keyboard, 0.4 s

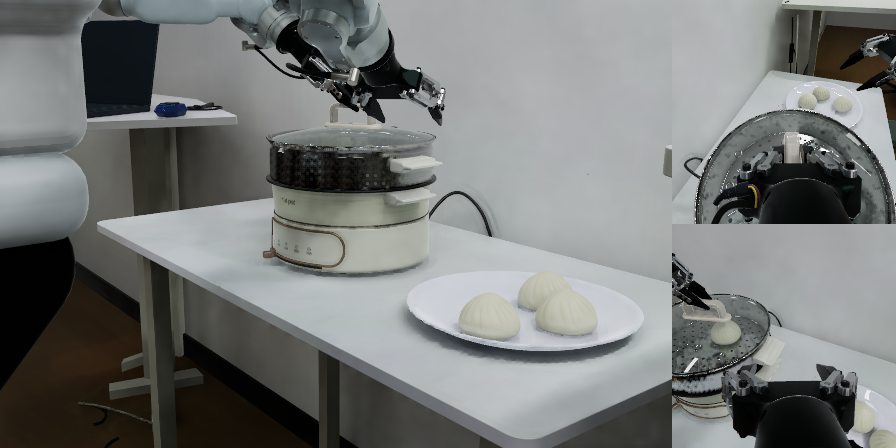R 109 107 1125, 38 57 72, 88 0 -47, 89. L 38 102 1346, 62 65 -44, -58 0 -82, 24. Camera 370, 0 22 97, 100 0 0

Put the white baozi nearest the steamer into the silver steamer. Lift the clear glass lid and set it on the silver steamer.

L> r1 w1 z36
